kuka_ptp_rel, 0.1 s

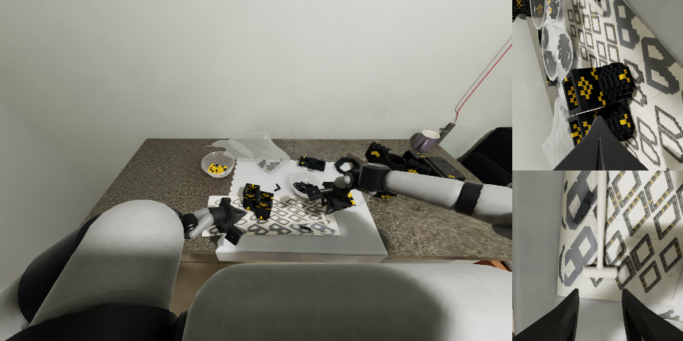R joints -33 59 -56 -110 -16 27 -61, 437 -197 102, -3 14 -99, 99 13 -1, 35. L joints 11 65 -20 -120 -54 -29 -10, 409 111 114, 41 -74 -54, -39 39 -84, 0. Torso joints 700. Base. Camera 66 61 676, 70 1 -71, 0 -100 -1

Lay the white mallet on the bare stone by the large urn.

R: PTP_REL {A1 0.08, A2 -0.53, A3 0.06, A4 0.53, A5 -0.55, A6 0.00, A7 0.30}
R: GRIP(35.7)
